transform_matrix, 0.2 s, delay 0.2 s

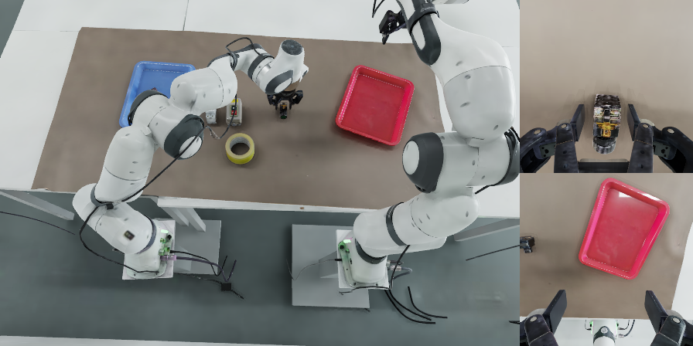R 547 -411 386, -3 -1 -100, 2 -100 1, 88. L 538 -91 19, 0 0 -100, 9 -100 0, 54. Camera -183 -6 1142, 35 0 -94, 4 -100 2
right matrix: 0.999 0.023 -0.027 0.547 0.023 -1.000 -0.009 -0.411 -0.027 0.009 -1.000 0.386; gripper: 0.088
left matrix: 0.996 0.089 0.003 0.538 0.089 -0.996 0.002 -0.091 0.003 -0.002 -1.000 0.019; gripper: 0.054

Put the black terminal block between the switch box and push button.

left matrix: 0.996 0.089 0.001 0.539 0.089 -0.996 0.001 -0.089 0.001 -0.001 -1.000 0.060; gripper: 0.053
